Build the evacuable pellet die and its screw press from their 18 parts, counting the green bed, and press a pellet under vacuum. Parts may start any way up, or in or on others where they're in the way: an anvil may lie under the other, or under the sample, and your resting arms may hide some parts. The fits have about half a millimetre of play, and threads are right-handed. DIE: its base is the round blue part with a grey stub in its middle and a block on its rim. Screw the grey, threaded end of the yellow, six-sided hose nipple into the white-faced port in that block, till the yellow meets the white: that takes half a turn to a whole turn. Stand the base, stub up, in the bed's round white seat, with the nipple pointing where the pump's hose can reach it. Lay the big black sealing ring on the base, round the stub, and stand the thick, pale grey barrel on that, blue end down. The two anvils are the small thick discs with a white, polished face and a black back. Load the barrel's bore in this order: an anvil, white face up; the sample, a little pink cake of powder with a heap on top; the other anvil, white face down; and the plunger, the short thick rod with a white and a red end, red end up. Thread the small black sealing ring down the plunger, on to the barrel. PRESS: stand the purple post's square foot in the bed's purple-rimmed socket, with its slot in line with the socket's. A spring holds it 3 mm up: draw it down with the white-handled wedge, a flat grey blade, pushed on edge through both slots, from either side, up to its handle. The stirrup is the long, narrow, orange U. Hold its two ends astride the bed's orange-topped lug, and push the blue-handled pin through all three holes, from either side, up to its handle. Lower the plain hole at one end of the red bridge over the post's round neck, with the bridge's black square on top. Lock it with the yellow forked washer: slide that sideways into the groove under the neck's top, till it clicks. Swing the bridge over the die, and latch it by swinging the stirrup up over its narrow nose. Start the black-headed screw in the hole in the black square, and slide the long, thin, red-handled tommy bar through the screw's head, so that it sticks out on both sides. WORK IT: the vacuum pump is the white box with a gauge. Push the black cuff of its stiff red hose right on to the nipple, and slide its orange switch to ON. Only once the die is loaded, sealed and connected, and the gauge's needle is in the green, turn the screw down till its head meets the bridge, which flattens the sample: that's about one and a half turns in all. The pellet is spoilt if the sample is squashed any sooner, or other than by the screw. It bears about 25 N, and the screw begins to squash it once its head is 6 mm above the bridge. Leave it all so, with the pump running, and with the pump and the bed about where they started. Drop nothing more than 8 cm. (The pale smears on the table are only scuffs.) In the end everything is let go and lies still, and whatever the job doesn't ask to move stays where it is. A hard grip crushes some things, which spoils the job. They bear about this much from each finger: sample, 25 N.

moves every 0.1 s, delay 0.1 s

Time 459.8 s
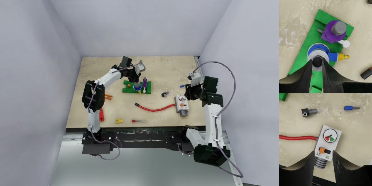C561 R573688355476570567594499535031 L493713399566571525535500406019

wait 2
L500500500500500500490
L500502500
L500503500
L500504500499500501490
L501503501
L500504502
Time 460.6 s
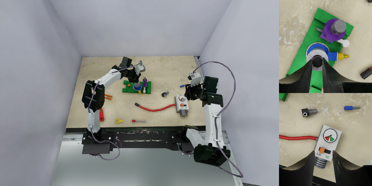C561 R573688355476570567594499535031 L493714399566571524535499406019

L500504501
L500503501
L500503501
L500503501
L500503501
L500503501
L500503501
L500503501
hold
L500498501
L500498501
L500498500
L500498500
L500498500500500500526
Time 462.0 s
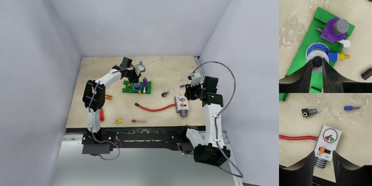C561 R573688355476570567594499535031 L493715399566571524535498406019

L500499501500500500526
L500499501500500500523
hold
hold
hold
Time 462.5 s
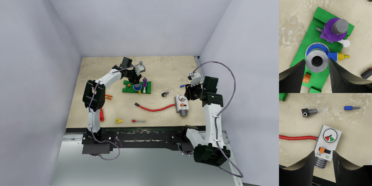C561 R573688355476570567594499535031 L493715399566571523535498406044

L499486501503499499500
L499474501505499498500
L486470508505493498500
L473467516504487499500
L473467516504486499500
L464472521504482501500
L460478522503480502500
L462482520502481503500
L459485519501480503500
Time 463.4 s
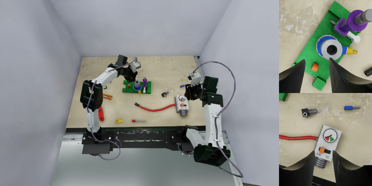C561 R573688355476570567594499535031 L483713405560573532550496414044

L455486520500478504500
L458486518501479503500
L456487518501478504500
L454489517500478504500
L458489515500480504500
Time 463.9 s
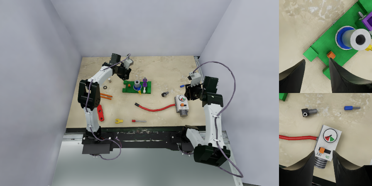C561 R573688355476570567594499535031 L468714410549577540568495427044

L454490514500479504500
L452492514500478504500
L457494512500479504500
L454495511500478504500
L452496510499477505500
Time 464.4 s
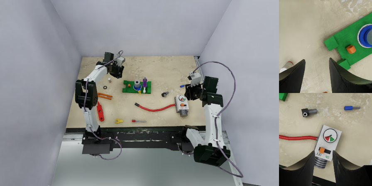C561 R573688355476570567594499535031 L453715414536581547583495445044

L456496508500479504500
L453498507499479504500
L455498506499479504500
L463498504499483504500
L469503503500485504500
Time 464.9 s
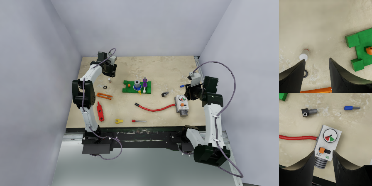C561 R573688355476570567594499535031 L438716416523583550593496464044

L476507503500488504500
L480508503500490503500
L485512503500493503500
L489515502500494503500
L490514502501495503500
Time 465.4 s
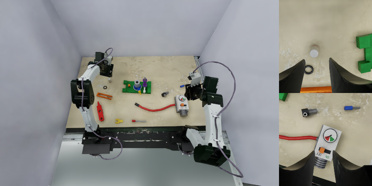C561 R573688355476570567594499535031 L434718416518584550596497471044

L490514502501495503500
L491514502501496503500
L491511502501496502500
L492512501501496502500
L492511501501496502500
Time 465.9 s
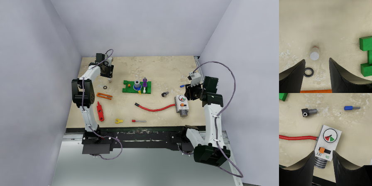C561 R573688355476570567594499535031 L434721416517585550596497472044

L492510501501496502500
L492510501501497502500
L491508501501497502500
L492507500501497503500
L492506501501497502500
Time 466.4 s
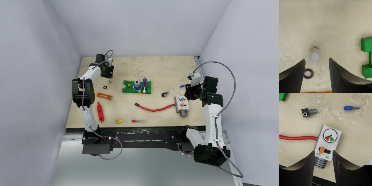C561 R573688355476570567594499535031 L433723417517585550596497472044

L492506500501497502500
L492506500501497502500
L492505500501497503500
L492505500501497502500
L492505500501497502500
L492505500501497502500
L492505500501497502500
L492505500501497502500
L493504500501497502500
L495501501501497502500
L497498502
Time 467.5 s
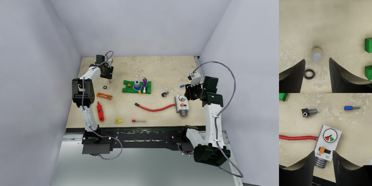C561 R573688355476570567594499535031 L432725416515585550596498474044

L499497502
L499498501
L500498501
L500498501
L500498501
L500498501
L500498500
L500498501
L500498501
L500498501
L500498501
L500504501500500500500
L500509501499500500500
L501510501
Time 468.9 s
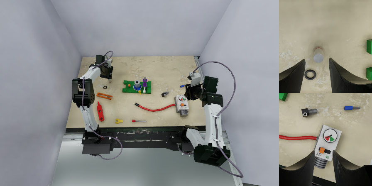C561 R573688355476570567594499535031 L431725417514585551597499475044

L501513500497500500500
L501512499
L501509499
L501507500498500500500
L501507501
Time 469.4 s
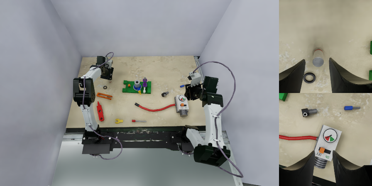C561 R573688355476570567594499535031 L431729417514586549597498475044

L501508500
L501507501
L501504502499500500500
L501504501
L501504501
